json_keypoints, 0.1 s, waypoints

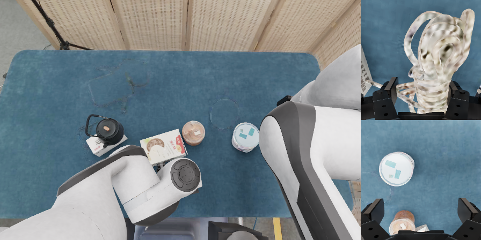R 329 -255 309, 1 0 -100, -100 2 -1, 85. L 191 46 62, -3 23 -97, -95 -30 -4, 51. Camera 147 -14 850, 35 2 -94, 9 -100 1
{"right": {"points": [328.1, -254.5, 429.1, 381.3, -255.7, 309.5, 276.4, -253.3, 308.8]}, "left": {"points": [195.1, 19.1, 178.6, 157.3, 35.5, 60.3, 225.4, 56.9, 63.1]}}

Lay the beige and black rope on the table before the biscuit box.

{"left": {"points": [196.5, 6.9, 152.4, 171.0, 24.9, 35.1, 205.9, 36.9, 35.1]}}
